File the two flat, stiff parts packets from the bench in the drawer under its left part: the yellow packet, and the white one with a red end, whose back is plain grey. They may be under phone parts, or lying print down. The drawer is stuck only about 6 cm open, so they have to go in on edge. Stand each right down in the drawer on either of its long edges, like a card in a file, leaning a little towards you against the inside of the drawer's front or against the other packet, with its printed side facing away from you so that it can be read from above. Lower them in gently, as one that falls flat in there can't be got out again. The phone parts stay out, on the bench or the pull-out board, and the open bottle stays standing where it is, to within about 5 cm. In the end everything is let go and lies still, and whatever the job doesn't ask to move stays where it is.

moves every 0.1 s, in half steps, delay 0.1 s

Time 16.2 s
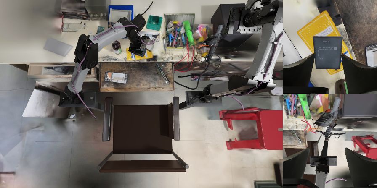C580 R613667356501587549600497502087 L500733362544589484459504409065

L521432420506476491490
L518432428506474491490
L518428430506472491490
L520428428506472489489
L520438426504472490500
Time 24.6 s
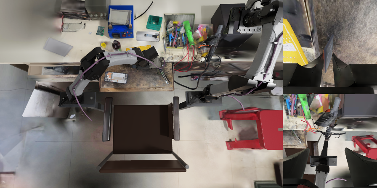C580 R613667356501587549600497502087 L502751345518596521501521402021

hold
hold
hold
L500500502500500500479
L500500500500500500479
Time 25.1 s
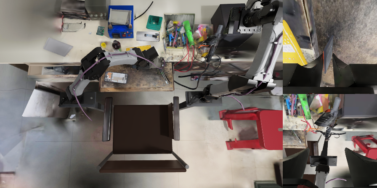C580 R613667356501587549600497502087 L502752345518596521501521402014

L500500500500500500493
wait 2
L502496502
L506480499503500496496
L511462494505500493496
L519430481509500485496
L528398468512500478496
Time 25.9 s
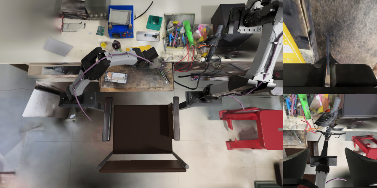C580 R613667356501587549600497502087 L502752344517596521501521402005

L528406464526500480496
L524426465541498487496
L504462464547496500496
L490482466550494506496
L488482474554492505496
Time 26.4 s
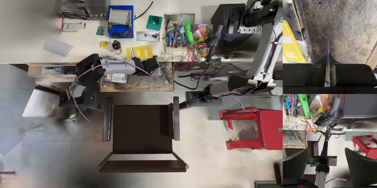C580 R613667356501587549600497502087 L505746334522591536498537407005

L493476481559490502496
L495482481559490500496
L495494481559490500496
L489498492544490501496
L484510497536490504496
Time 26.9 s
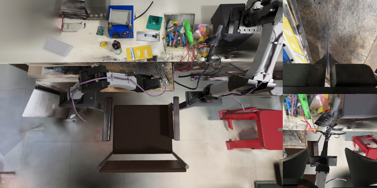C580 R613667356501587549600497502087 L505748326521575563497565424005

L490508500533490499496
L494510499531492497496
L493510493527494498496
L494502497520496499496
L495498503514496498496
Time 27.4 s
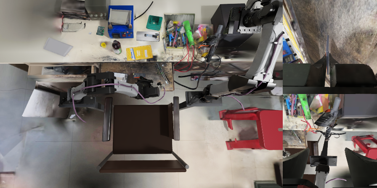C580 R613667356501587549600497502087 L504753324518564575498576435005

L499500506511496498496
L497506504508496499496
L498510502506498499496
L500508500506498499496
L500502500506498499496
